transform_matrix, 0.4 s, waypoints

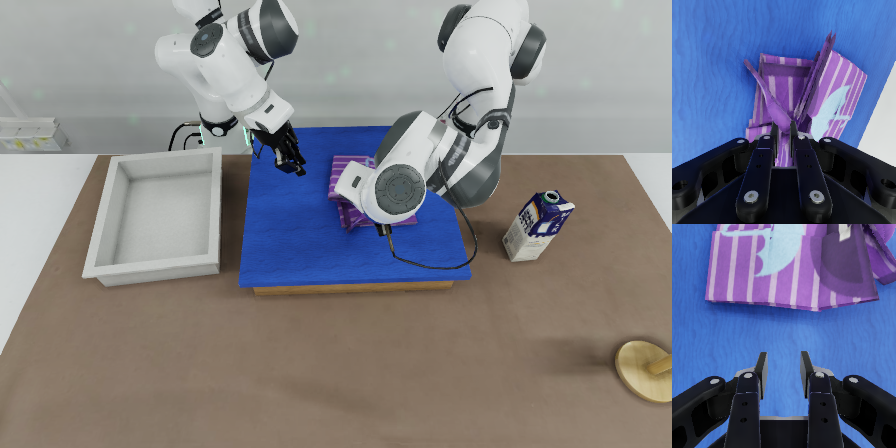R 386 -121 183, -2 41 -91, 100 2 -1, 32. L 491 47 165, -56 -1 -83, -80 -25 54, 14. Camera 1051 -45 882, -58 1 -81, 0 100 1
right matrix: -0.019 1.000 -0.016 0.386 0.910 0.024 0.413 -0.121 0.413 -0.007 -0.911 0.183; gripper: 0.032
left matrix: 0.210 -0.802 -0.559 0.491 -0.968 -0.251 -0.005 0.047 -0.136 0.542 -0.829 0.165; gripper: 0.014

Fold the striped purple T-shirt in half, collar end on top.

right matrix: -0.005 1.000 0.000 0.389 0.921 0.005 0.389 -0.132 0.389 0.002 -0.921 0.195
left matrix: 0.215 -0.805 -0.553 0.496 -0.968 -0.251 -0.010 0.049 -0.131 0.537 -0.833 0.160; gripper: 0.000
